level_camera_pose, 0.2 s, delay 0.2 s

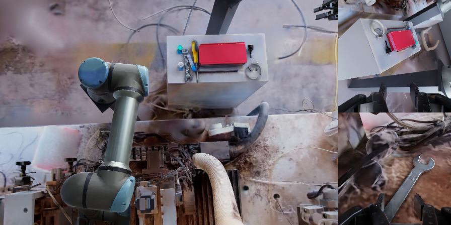R -324 1627 -193, -39 79 46, 79 3 62, 52. L 666 1240 658, -79 61 -3, -59 -74 33, 42. Camera 1658, 0 99 16, 100 0 0
R419907202461579546579503562052 L666810415421561497441426533042

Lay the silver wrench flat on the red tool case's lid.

R417910204461579547579503562052
